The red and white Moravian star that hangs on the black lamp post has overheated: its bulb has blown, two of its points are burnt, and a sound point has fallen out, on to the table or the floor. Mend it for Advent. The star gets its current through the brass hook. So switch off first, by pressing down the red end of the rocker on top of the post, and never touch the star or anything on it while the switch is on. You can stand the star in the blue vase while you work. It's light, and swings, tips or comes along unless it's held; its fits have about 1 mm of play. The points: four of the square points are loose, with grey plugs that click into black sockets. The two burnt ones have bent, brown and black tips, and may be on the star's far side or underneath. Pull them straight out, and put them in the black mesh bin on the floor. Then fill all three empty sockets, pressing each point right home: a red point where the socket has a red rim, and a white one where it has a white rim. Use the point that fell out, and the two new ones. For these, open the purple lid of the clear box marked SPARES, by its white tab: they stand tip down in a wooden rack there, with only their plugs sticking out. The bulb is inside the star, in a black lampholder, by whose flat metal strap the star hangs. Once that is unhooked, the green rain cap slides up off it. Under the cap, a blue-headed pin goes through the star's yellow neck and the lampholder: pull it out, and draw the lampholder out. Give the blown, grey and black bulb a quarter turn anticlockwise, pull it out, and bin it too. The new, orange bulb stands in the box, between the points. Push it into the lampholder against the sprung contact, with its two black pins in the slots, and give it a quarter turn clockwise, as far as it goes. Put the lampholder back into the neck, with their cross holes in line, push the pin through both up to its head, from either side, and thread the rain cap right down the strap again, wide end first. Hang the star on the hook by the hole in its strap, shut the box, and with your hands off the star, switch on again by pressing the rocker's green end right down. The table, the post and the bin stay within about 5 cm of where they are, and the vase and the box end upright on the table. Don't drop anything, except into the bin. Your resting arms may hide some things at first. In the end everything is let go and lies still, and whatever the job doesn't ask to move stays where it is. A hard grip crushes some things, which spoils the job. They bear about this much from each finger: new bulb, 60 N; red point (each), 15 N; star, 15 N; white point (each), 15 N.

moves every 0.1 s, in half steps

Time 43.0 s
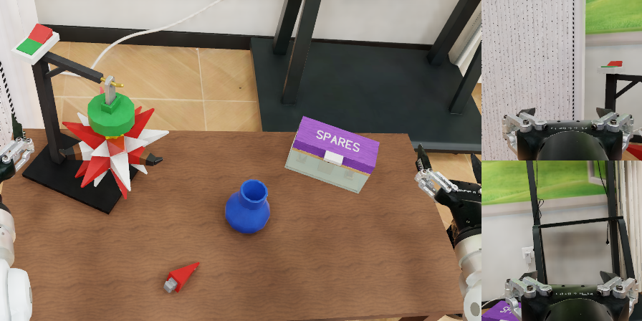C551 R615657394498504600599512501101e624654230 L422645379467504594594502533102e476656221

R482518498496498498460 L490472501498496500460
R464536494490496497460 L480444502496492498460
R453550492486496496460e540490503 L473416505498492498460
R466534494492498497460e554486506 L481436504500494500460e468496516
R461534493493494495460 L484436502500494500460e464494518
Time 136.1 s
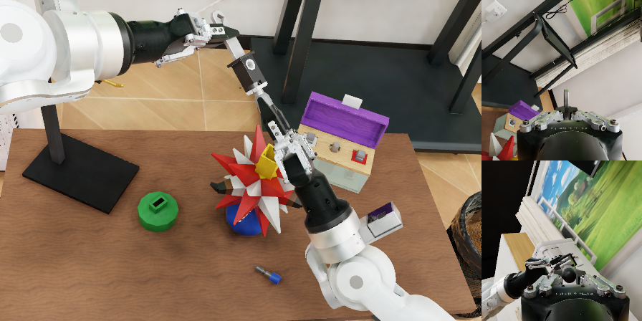C551 R524620374440446560530554579020e635659268 L513607397577524559547416472007e414600269

R498498498500500500481e493502493
R500498498500500502481
R500498498500500500481
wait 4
R498498502
R496496504
R496496504514512485490
R496496502529526473490
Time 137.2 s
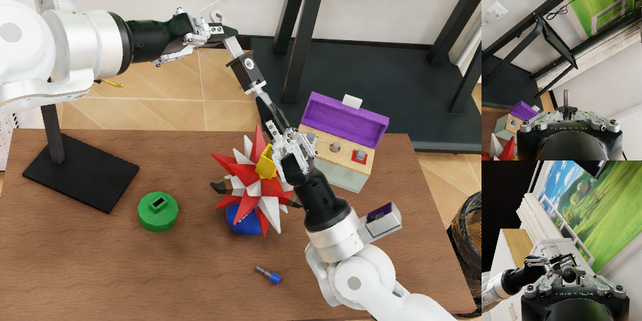C551 R524620375440447560539546580020e634659267 L513607397577524560547416472007e414600269

R500496500541536460490
R500496500548544453490e476508477
R500496500550546453490e469512470
R502496500548546455490
R502496500546544455490
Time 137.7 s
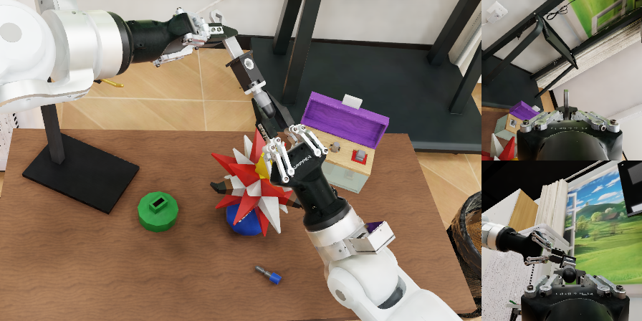C551 R525621376441446560577486563020e629661263 L513607397577524560547416472007e414600269

R502496500543542457490
R502496500538536464490
R502496500534532470490e511498509
R502498500527526475490e526494519
R502498500525522477490
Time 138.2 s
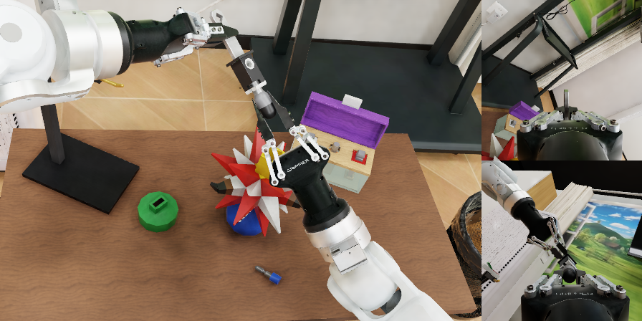C551 R526621377442445561580446528020e628661262 L513607397577524560547416472007e414600269

R502496500520518480490
R502496502518516484490e513496512
R502496502516514486490e516496514
R502498502514514487490
R502498500514514487490
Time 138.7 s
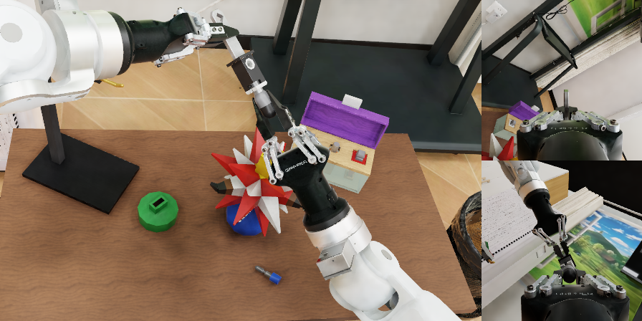C551 R526620377442445561573432508020e630660263 L513607397577524559547416472007e414600269

R500500500500500500490
R500500500500500500490
R500500500504504496490
hold
hold
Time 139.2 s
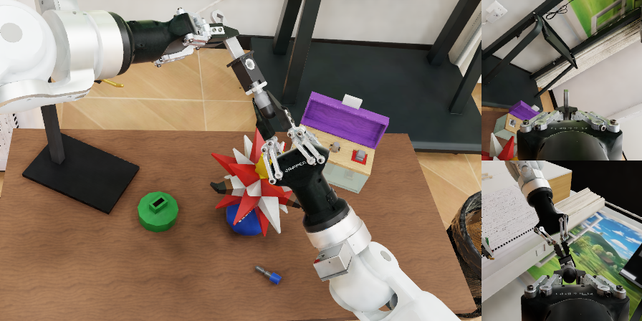C551 R527620377442445561572431506020e630660263 L513607397577524559547416472007e414600269

R504500498495494507490
R508500499488488513490
R511504495493492509490
R513506493
R513508493e520494502
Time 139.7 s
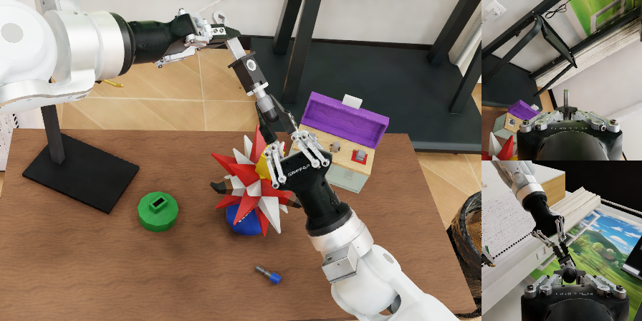C551 R528621376443444560576436513020e631660262 L514607397577524559547416472007e414600270

R511508495e522492503 L496500504
R511508495 L496500504
R511506495 L498500502
R511508493
R511508491
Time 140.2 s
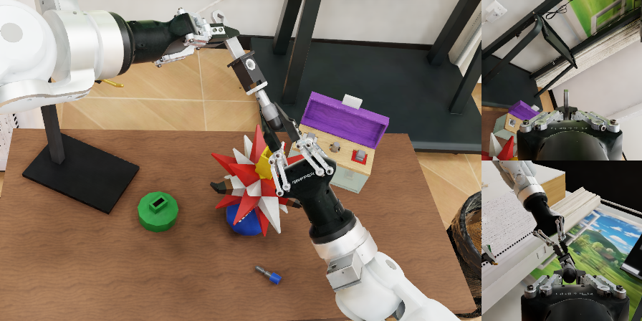C551 R530623374443445560575436513020e634659262 L514607397577524559547416472007e414600270

R511508493
R508504497
R506500501
R506498501
R506500503
R504500502
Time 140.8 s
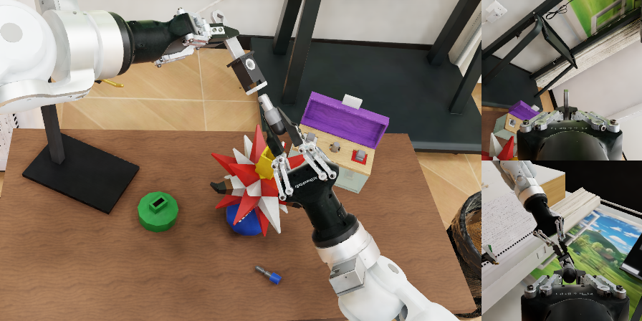C551 R531624373443445560575436513020e636658260 L513607397577524559547416472007e414600270

hold
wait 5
R523516489498502502490
R545532475496504502490
R554544468492504501490
R533526478
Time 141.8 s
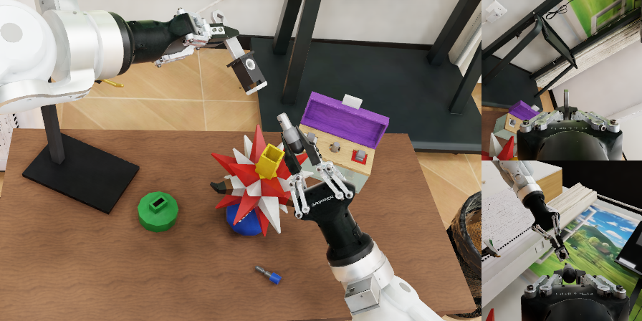C551 R538629370445445563577437513020e640656255 L513607397577524559547416472007e414600269

R539518494489506505490
R558516505485510510490
R570524506483514510490
R544518501489508505490
R542516501487508505490
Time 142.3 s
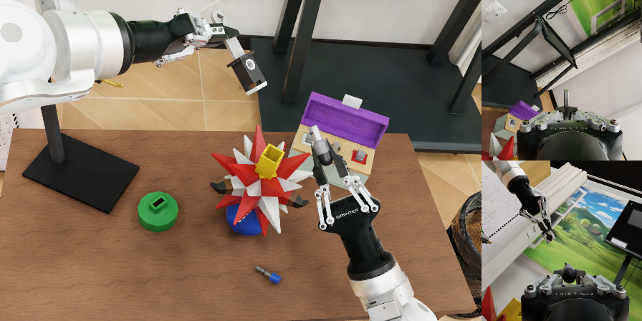C551 R550634370453450573581443513020e644652247 L513607397577524559547416472007e414600269

R558518507485512508490
R568522506483514510490
R544516503487508507490
R544514503487508505490
R558518507485510508490
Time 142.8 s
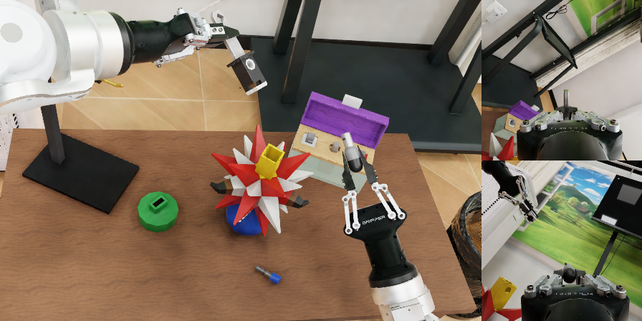C551 R564638372464457582586451512020e647649241 L513607397577524559547416472007e414600269

R568522506483512510490
R542514503489508505490
R542514503487508505490
R558518507483512510490
R568522506483512510490
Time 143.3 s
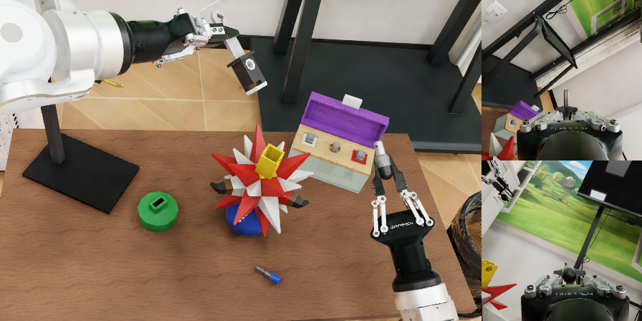C551 R580644374477467592592461510020e650644234 L513607397577524559547416472007e414600269

R542512503489508505490
R542514503489508505490
R556518506485510508490
R568524508481512508490
R542512503489508505490
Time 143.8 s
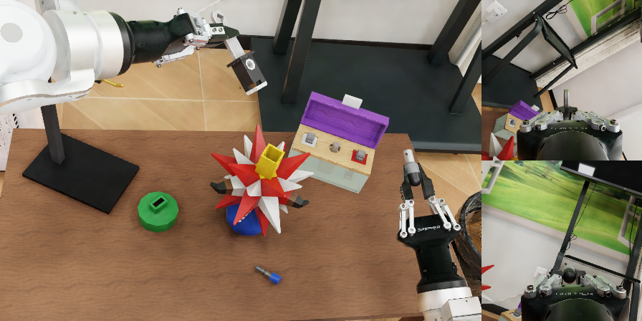C551 R593649375486478596594468506020e653640231 L513607397577524559547416472007e414600269

R540510503489508507490
R558518507483510510490
R568520506481512508490
R542510503489508505490e502488484
R540510503489508505490e498492484
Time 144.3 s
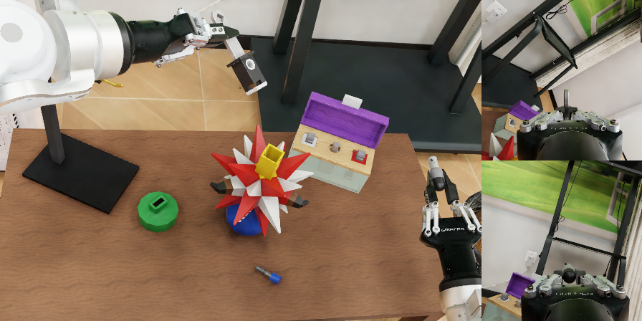C551 R606654376496490599597475501020e656636227 L513607397577524559547416472007e414600269

R558520507485510510490
R570520508483512510490
R542510503489508505490
R540508503489508505490
R556520506485510508490
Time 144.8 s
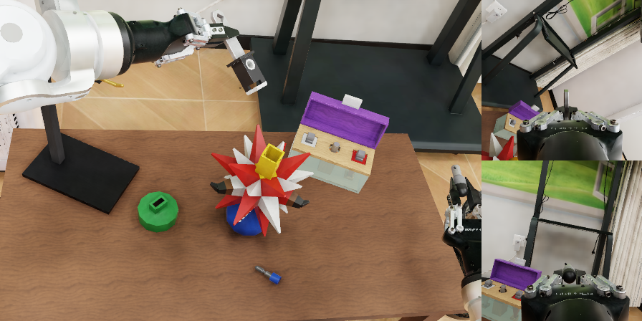C551 R620659378506503600598483495020e657633225 L513607397577524559547416472007e414600269

R570518508483512508490
R544510505489508505490
R542506505489508505490
R554520506483510508490
R567516510483512508490
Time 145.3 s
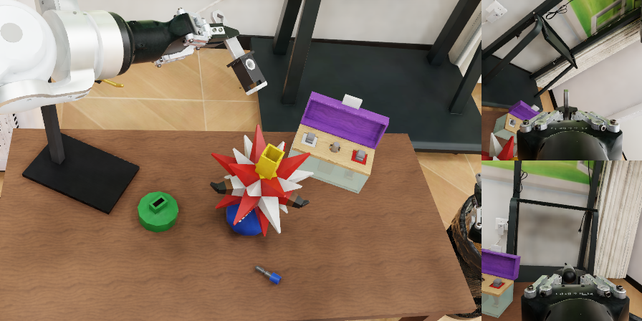C551 R632663379514516598599488488020e658631224 L513607397577524559547416472007e414600269

R542508505491508505490e496502498
R544508505491508505490e494504497
R558520507483510510490
R573516511483514510490
R545504509491508505490
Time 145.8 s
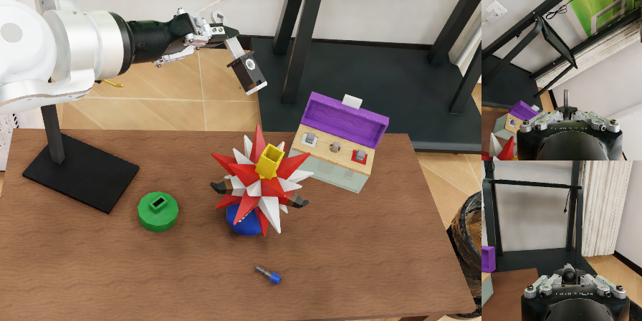C551 R647668380521531593598494480020e659631226 L513607397577524559547416472007e414600269

R545510507489508505490
R558520507485510508490
R573516511483514508490
R547508508489508505490
R547506512491508505490
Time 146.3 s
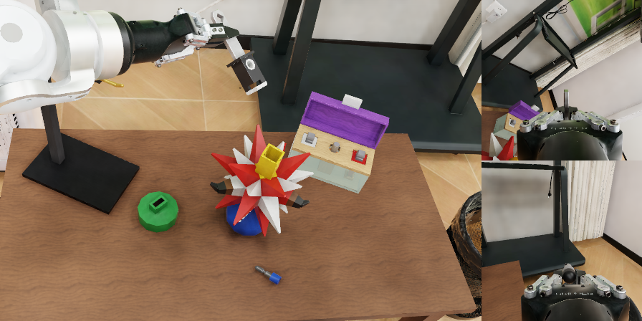C551 R660672382526544586596497472020e660633229 L513607397577524559547416472007e414600269

R557522509485510508490
R575520511483514508490
R549510508489510505490
R539520513494508503490e533482528
R539544515491506505490e540474535
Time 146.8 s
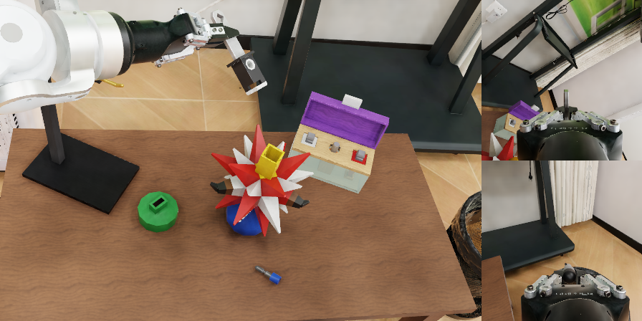C551 R672678384530555578593500464020e664633236 L513607397577524559547416472007e414600269

R550558516488506503490
R529538509492504503490
R513542512
R504560517e515494526
R508578515e512498532
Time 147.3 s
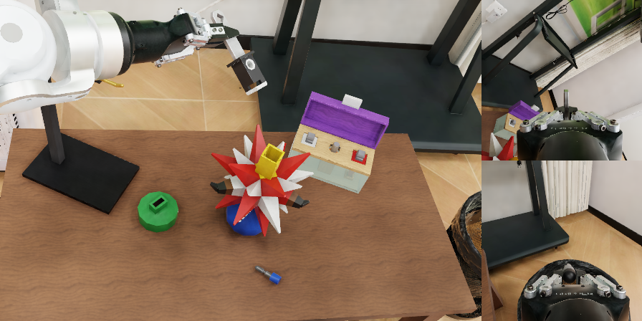C551 R678688387531558575592501461020e667632242 L513607397577524559547416472007e414600269

R503554508
R500524502498500500525
R498502502500500500525
R498500500500500500521
R498502500500500500507
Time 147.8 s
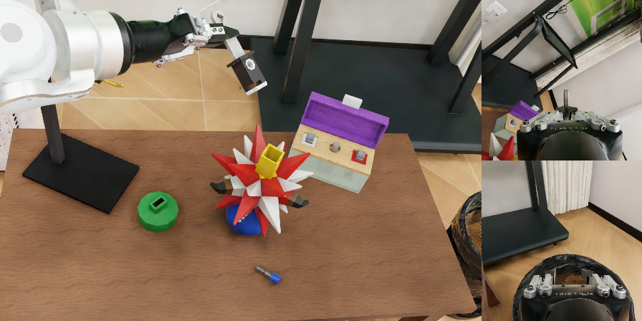C551 R679695388531558575592500461043e668632245 L513607397577524559547416472007e414600269

hold
hold
hold
hold
R497470494
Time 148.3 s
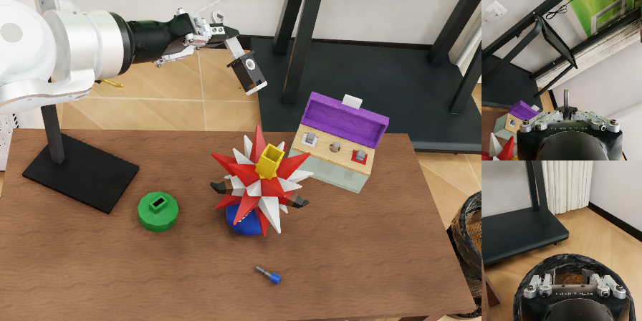C551 R678694388531559575592500461044e668631244 L513607397577524559547416472007e414600269

R494440485
R492420485
R492418485e526458483
R495450491e523466493
R498478498
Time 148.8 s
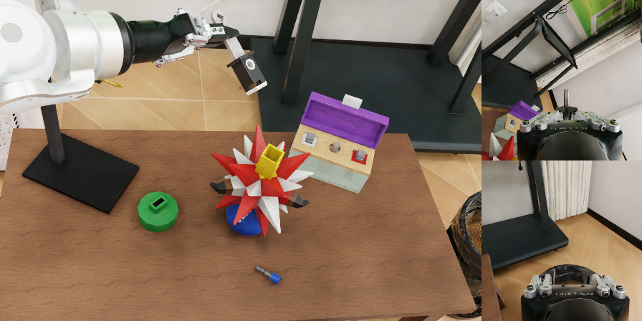C551 R677680385531558575592500461044e671626241 L513607397577524559547416472007e414600269

hold
hold
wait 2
R469500504502494500492
R438502511504490498492
R420506513506488499494
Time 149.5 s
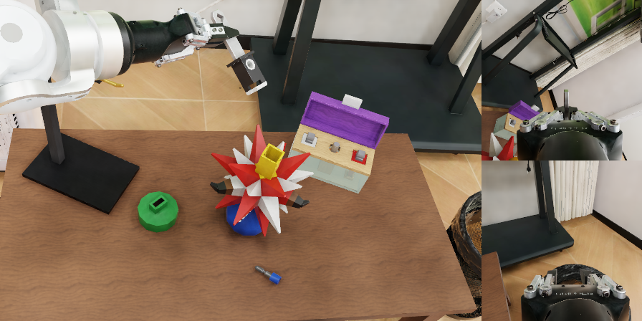C551 R670680386529556577594500465037e671626241 L513607397577524559547416472007e414600269

R447504508504492500500
R449504506504494502500e501500506
R438502511506492501500e499506510
R420504513508488499500
R449504508504492500500
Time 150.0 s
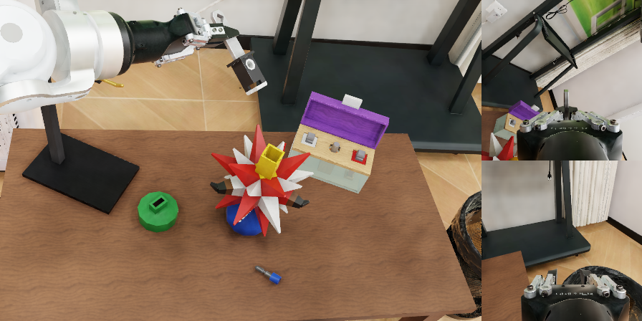C551 R657680388524552582596501471037e671628243 L513607397577524559547416472007e414600269

R449506506504492500500
R438502511506490499500
R420506511506488501500
R447502506504494502500
R449502506504494500500
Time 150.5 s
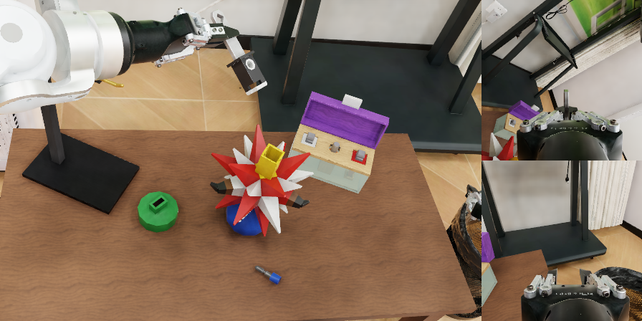C551 R643681390518549585598502479037e669631245 L513607397577524559547416472007e414600269

R436502511506490499500
R420506513508488501500
R449504508504492502500
R451506506504494500500
R438502511506492499500e477528509
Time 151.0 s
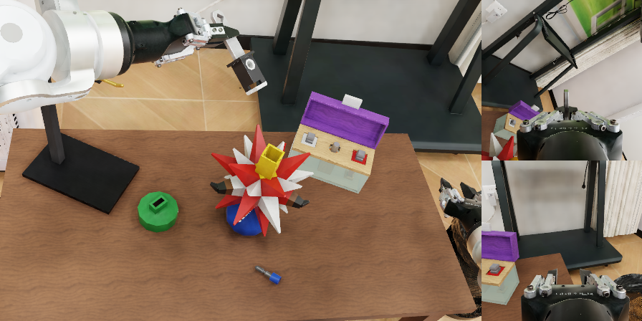C551 R628682393511544589599502486037e666635248 L513607397577524559547416472007e414600269

R420508511506488501500
R451506506504492500500
R453506507504494500500
R438506511506492501500
R422506511506488501500
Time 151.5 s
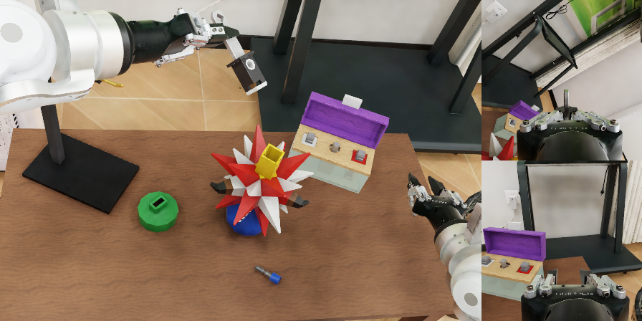C551 R613683395504539592600502495037e661641252 L513607397577524559547416472007e414600269

R451506508504492500500
R453504509504494500500
R438504511506492499500
R422506511506488501500
R451506506504492500500
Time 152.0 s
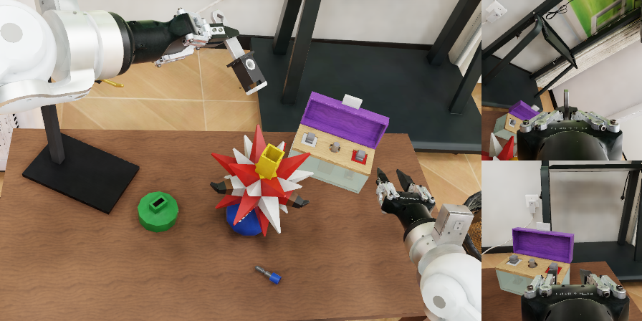C551 R599683397497535594600501502037e656646256 L513607397577524559547416472007e414600269

R453504509504494500500e475520509
R438504511506492499500e468526514
R430506510504490500500
R451506508504492500500
R466510516
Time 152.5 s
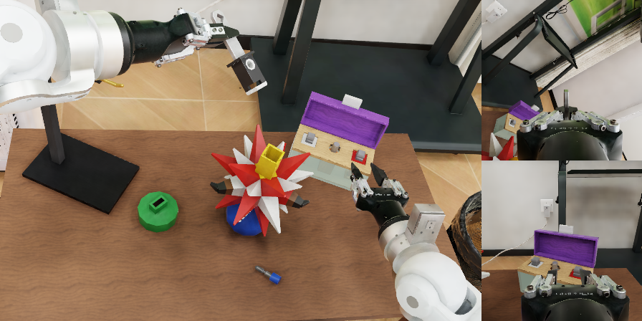C551 R587684400491531595600501509037e651650259 L513607397577524559547416472007e414600269

R474516519
R476514519502498500500
R482512518
R486512515500496500500
R486508513
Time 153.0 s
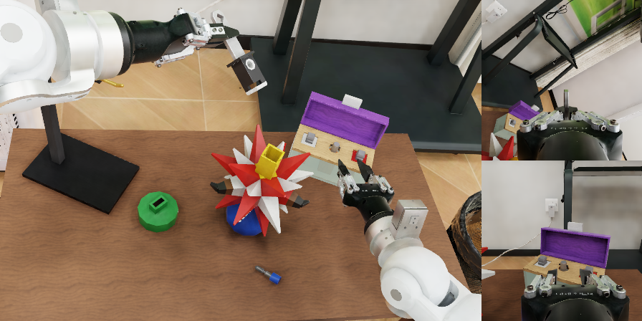C551 R582687403490530595599501511037e648652263 L513607397577524559547416472007e414600269

R489506511
R489508509
R487508509502498500500
R489506509
R495504505
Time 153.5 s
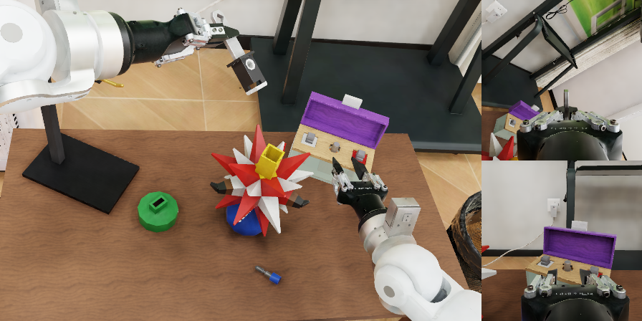C551 R580688406489529595599501512037e646653265 L513607397577524559547416472007e414600269

hold
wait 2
R496506520
R494510536
R496508536
R497508528
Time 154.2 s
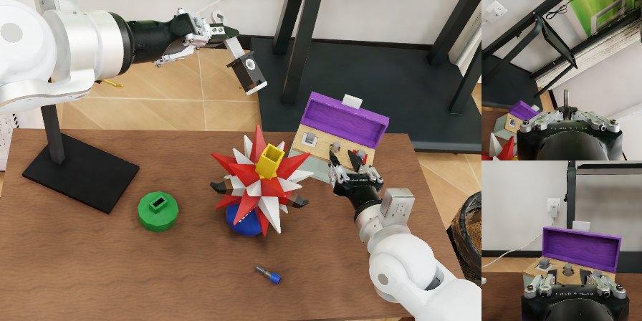C551 R579690411488529595599500512037e644655269 L513607397577524559547416472007e414600269

R495510524
R495508522
R498506518
R499502510
R497504508
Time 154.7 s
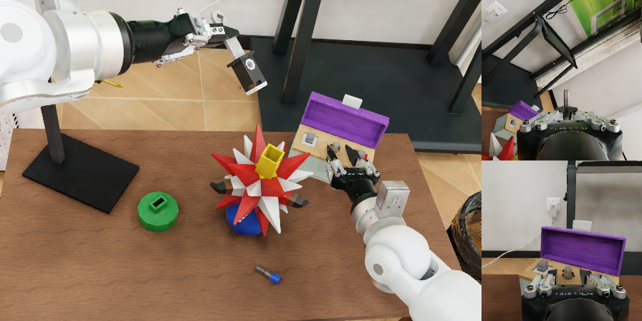C551 R579691415489529595599500512037e642655272 L513607397577524559547416472007e414600269

R497504512
R496504514
R496504514
R497504508
hold
